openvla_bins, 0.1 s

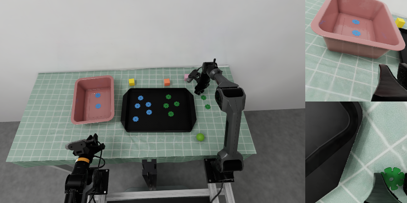R 292 -64 1089, 0 49 87, 65 -67 37, 32. L -280 170 826, -1 -57 82, 95 -26 -17, 18. Camera 932, -1 -49 -87

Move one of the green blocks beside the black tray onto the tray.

120 124 116 131 127 126 64 128 128 128 128 128 128 42
